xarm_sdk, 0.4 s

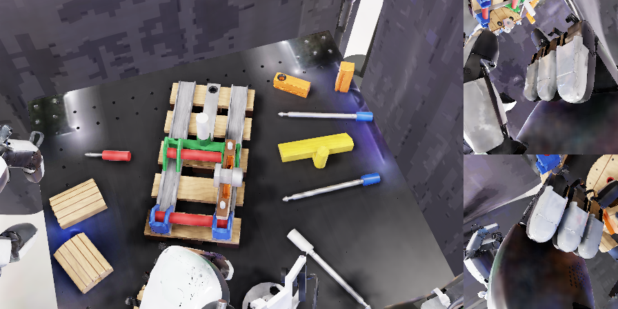R 332 55 28, -6 5 -100, -79 -61 2, 43, tips 32 104 73, 33 36 79, 25 75 6, 39 75 -6, 52 74 -22. L 454 207 183, 7 -61 -79, 88 -34 34, 41, tips 23 -101 70, 21 -34 73, 23 -72 9, 39 -70 -3, 56 -67 -12. Camera 171 74 698, 47 -14 -87, -29 -96 0
right.set_servo_cartesian([331.7, 55.2, 27.8, 179.1, 4.5, -52.3])
right.set_gripper_position(386)
right.move_thumb(31.6, 103.6, 72.6)
right.move_index(32.7, 35.6, 79.1)
right.move_middle(24.6, 74.8, 6.2)
right.move_ring(39.4, 75.1, -6.1)
right.move_little(52.2, 74.2, -22.4)
left.set_servo_cartesian([453.9, 206.6, 182.6, 156.9, 31.1, 56.5])
left.set_gripper_position(375)
left.move_thumb(22.7, -100.8, 70.1)
left.move_index(21.3, -33.9, 73.0)
left.move_middle(22.8, -72.2, 8.8)
left.move_ring(39.3, -70.5, -3.2)
left.move_little(55.8, -67.1, -12.2)

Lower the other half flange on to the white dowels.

right.set_servo_cartesian([355.3, 23.9, 86.6, 179.2, 14.0, -62.0])
right.set_gripper_position(0)
right.move_thumb(31.6, 103.8, 72.7)
left.set_servo_cartesian([424.4, 161.9, 193.1, 146.3, 23.9, 48.9])
left.set_gripper_position(288)
left.move_thumb(23.0, -98.1, 69.5)
left.move_index(21.6, -36.2, 72.4)
